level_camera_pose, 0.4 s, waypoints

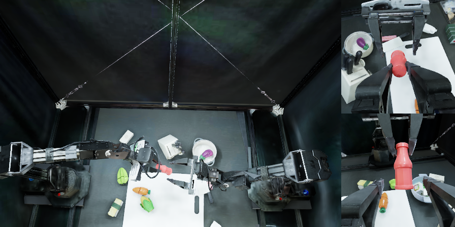R 26 1031 240, -98 5 17, 17 1 99, 59. L -21 999 248, 81 57 -15, -17 -1 -98, 19. Camera 1256, 2 90 44, 100 -2 0
R507758310402505517517501599059 L495750312581557485483499402019

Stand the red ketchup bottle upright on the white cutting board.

R522757309402505516517501599060 L495750312581557485483499402000
